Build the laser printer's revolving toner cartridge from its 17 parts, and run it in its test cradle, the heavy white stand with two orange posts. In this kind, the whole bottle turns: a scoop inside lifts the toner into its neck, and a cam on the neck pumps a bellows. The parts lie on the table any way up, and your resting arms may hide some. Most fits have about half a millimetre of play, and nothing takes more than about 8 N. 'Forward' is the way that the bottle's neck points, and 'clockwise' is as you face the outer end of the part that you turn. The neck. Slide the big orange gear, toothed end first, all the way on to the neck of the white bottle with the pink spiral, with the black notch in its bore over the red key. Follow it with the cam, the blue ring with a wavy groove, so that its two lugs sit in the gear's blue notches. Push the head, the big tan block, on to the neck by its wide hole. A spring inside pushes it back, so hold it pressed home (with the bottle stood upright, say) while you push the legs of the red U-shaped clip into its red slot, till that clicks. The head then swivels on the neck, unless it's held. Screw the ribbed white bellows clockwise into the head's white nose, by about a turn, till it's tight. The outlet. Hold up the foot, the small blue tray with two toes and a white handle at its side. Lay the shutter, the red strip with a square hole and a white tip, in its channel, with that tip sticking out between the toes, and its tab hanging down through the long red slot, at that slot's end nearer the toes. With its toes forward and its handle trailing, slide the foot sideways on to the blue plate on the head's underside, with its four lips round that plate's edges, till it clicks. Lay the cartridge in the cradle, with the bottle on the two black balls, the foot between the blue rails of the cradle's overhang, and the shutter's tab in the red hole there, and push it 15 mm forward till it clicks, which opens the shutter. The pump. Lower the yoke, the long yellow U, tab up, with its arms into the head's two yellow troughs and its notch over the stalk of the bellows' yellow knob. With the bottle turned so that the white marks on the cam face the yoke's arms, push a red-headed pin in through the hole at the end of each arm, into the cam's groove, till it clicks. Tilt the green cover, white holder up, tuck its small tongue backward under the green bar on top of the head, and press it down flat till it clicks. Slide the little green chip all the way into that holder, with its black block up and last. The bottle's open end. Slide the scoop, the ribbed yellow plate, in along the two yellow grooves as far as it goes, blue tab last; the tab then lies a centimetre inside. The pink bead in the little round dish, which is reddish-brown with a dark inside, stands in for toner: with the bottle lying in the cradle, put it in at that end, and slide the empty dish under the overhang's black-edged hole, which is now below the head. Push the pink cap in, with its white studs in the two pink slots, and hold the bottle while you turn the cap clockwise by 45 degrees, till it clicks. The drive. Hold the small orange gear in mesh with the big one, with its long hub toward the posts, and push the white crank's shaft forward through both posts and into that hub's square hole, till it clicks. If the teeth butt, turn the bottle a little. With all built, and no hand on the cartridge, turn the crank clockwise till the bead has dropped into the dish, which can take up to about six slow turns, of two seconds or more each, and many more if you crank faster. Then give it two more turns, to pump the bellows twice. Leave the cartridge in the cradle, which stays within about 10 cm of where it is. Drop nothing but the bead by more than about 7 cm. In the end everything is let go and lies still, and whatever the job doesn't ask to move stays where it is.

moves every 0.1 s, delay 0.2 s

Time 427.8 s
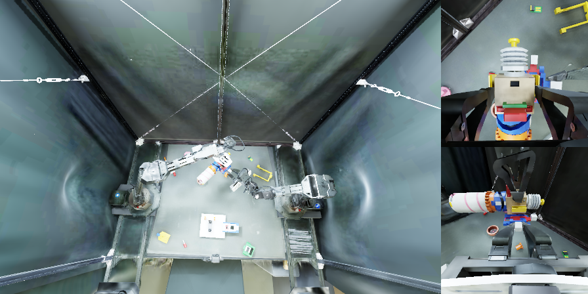C564 R523758343431523569571500571015 L512752352521596520428501570052

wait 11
R500501501501500501490
R499502502502500503490
R499503502503500503490
R499502502504500503490
R499502502504499503490 L501499498
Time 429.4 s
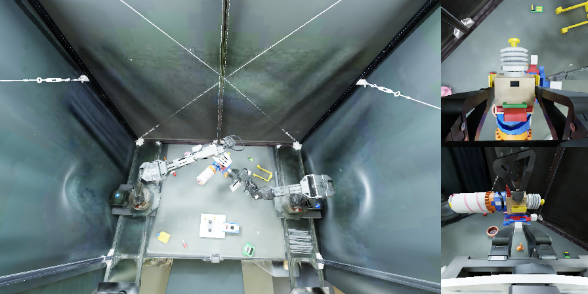C564 R523759343431521570571501570015 L512752353520596520428500569052

R499502502505499503490 L501500498
R500501500504499502490 L502499497
L502499496
R502501499 L502500496
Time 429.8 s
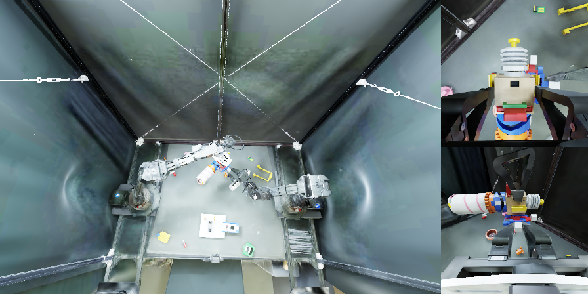C564 R522759345431515571572501570015 L511752354520596521428500569052

R502501499 L502499496
R502500499 L501499497
R502500499 L501500497
R502500499 L501499497
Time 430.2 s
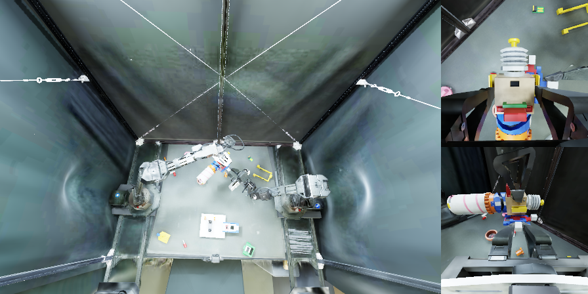C564 R522759345431514571572501570015 L512752354520596520428500569052

R502500499 L501499497
R502500499 L501499498
R502501499
R502501500
L498500502
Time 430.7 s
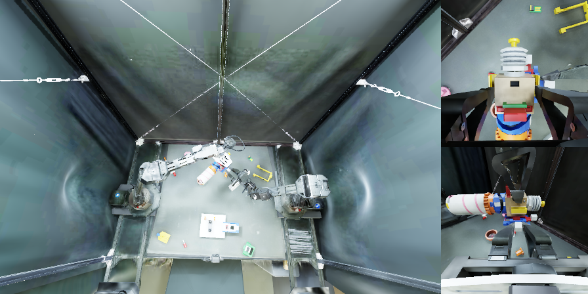C564 R522759344430514570571500570015 L512752352521596520428501570052

L498500502
hold
L498499502
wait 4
R499499502
R497499504
R495499506
R493499507
R491500508
R491499509
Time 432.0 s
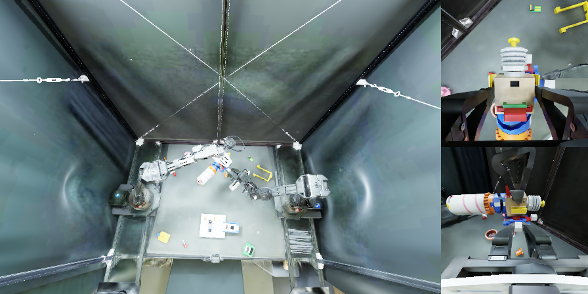C564 R522759345430514570571499571015 L512752352520596520428501570052

R490499508 L501500498
R490499508 L502500496
R490499508 L502500497
R490499508 L502500496
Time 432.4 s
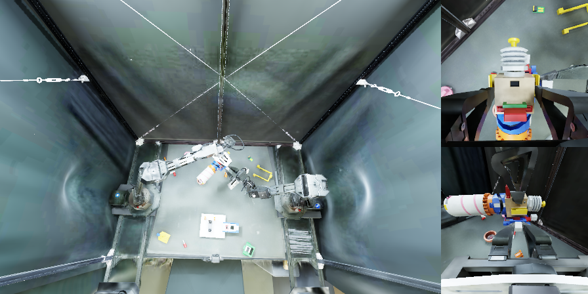C564 R520759347430514570571499571015 L511752354520596521428500569052

R491498506 L502500496
R494499504 L502500496
R495498503 L502500496
R495498502 L502500496
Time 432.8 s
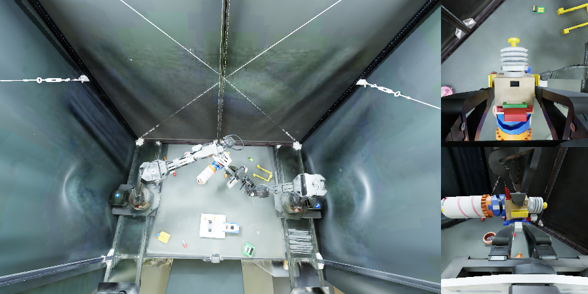C564 R518759348430514570571499570015 L511752354520596521428500569052

R495498502 L502500496
R495498502 L502500497
R495498502 L501500498
R495498502 L501500498
R496498502 L502500497
R497498501 L502499497
R498498500 L502499496
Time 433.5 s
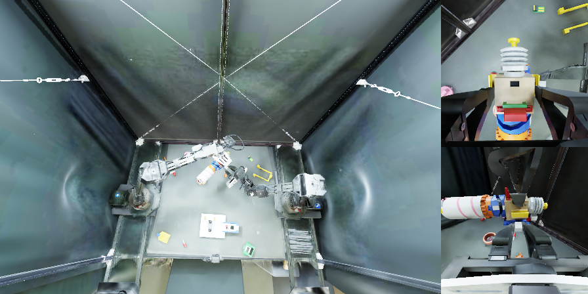C564 R518760349430514570571500570015 L511752354519596521428500569052

R498498501 L502499496
R497498502 L502499496
R497498501 L502499496
R497498501 L502499496
R498498501 L502499496
R498498500 L502499497
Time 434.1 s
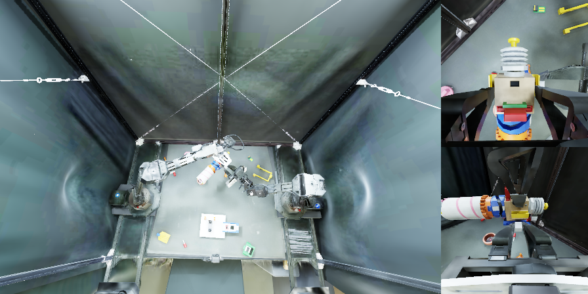C564 R517760349430514570571500570015 L511752354519596521428500569052

R499498500 L502499497
R499498500 L502499497
R499498500 L502499497
R499498500 L502499498
R499498500 L502499498
R499498501 L501499498
R499498501 L501499498
R499498500 L501499498
R499498500
R499498500
R499498500
R499498500
R499498500
R499498500
R499498500
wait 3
R499499501
R498499501
R497498502
R497498502
